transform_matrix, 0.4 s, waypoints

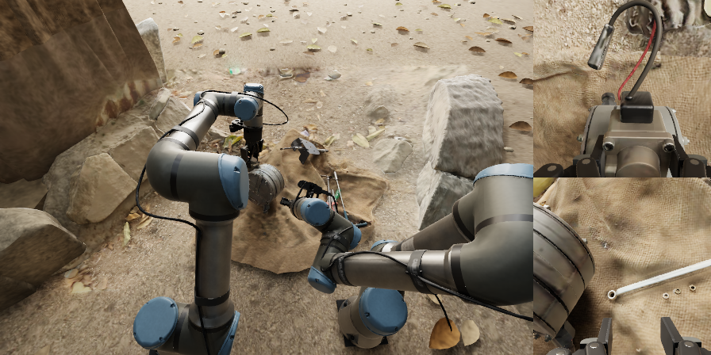R 404 -117 104, 59 5 -81, -30 -92 -27, 44. L 594 47 154, -34 8 -94, 77 -55 -33, 52. Camera -121 22 964, 62 -3 -79, -5 -100 0
right matrix: 0.751 -0.297 0.589 0.404 -0.397 -0.917 0.045 -0.117 0.527 -0.268 -0.807 0.104; gripper: 0.044
left matrix: 0.539 0.769 -0.344 0.594 0.833 -0.547 0.081 0.047 -0.126 -0.330 -0.935 0.154; gripper: 0.052

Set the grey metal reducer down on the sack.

right matrix: 0.784 -0.104 0.613 0.393 -0.081 -0.995 -0.065 -0.002 0.616 0.002 -0.788 0.075
left matrix: 0.539 0.769 -0.345 0.593 0.833 -0.547 0.082 0.047 -0.126 -0.331 -0.935 0.154; gripper: 0.011
